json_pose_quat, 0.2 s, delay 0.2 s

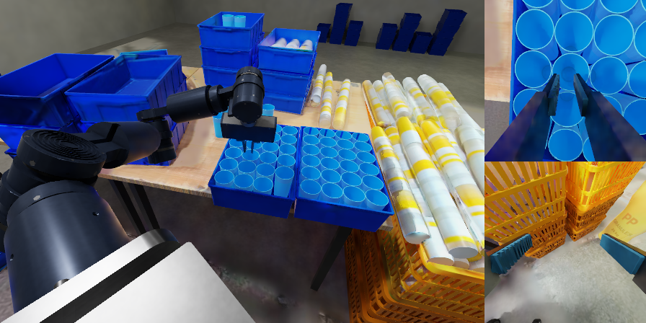R 645 -406 -56, 75 1 -67, -1 -100 -2, 92. L 566 511 151, 25 24 -94, 65 -76 -2, 19. Base. Head 48 41. Camera 123 60 645, 51 56 -66, 74 -67 0
{"right": {"position": [0.645, -0.406, -0.056], "rotation": [0.006, -0.913, 0.006, -0.409], "gripper": 0.092}, "left": {"position": [0.566, 0.511, 0.151], "rotation": [0.071, -0.924, -0.339, -0.161], "gripper": 0.019}, "base": [0.000, 0.000, 0.000], "head": [0.836, 0.715]}

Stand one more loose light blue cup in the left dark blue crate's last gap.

{"right": {"position": [0.645, -0.407, -0.056]}, "left": {"position": [0.595, 0.623, 0.151], "rotation": [0.077, -0.916, -0.347, -0.188], "gripper": 0.024}, "head": [0.834, 0.715]}
